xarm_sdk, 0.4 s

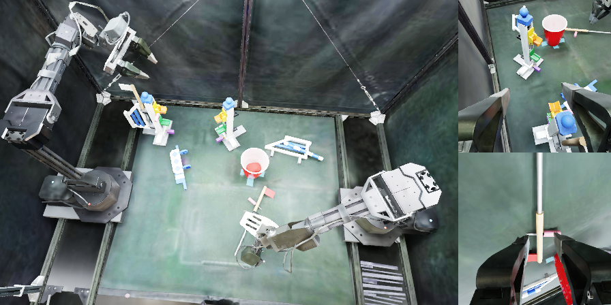R -49 -78 58, 39 15 -91, 34 89 29, 27. L 327 291 340, -17 -83 -53, -98 20 0, 60. Camera -229 14 984, 42 2 -91, 8 -100 1
right.set_servo_cartesian([-49.2, -78.5, 57.7, 162.1, 17.1, 153.8])
right.set_gripper_position(383)
left.set_servo_cartesian([327.4, 290.7, 340.0, -179.5, -58.0, -102.1])
left.set_gripper_position(833)

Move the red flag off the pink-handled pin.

right.set_servo_cartesian([-36.1, -71.5, 23.1, 161.3, 17.4, 153.6])
right.set_gripper_position(387)
left.set_servo_cartesian([327.5, 290.9, 340.0, -179.6, -58.0, -102.1])
left.set_gripper_position(849)
